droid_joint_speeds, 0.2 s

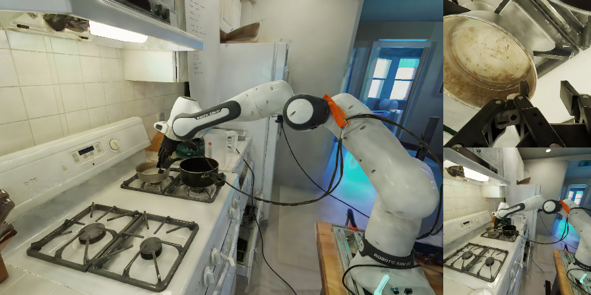R joints -21 49 17 -68 -5 137 -55, 840 -120 97, 37 9 -92, -68 71 -20, 36. Camera 322 636 520, 28 -90 -33, -95 -31 4

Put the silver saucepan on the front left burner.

[0.05, 0.17, -0.02, 0.16, -0.02, 0.01, -0.01, 0.57]
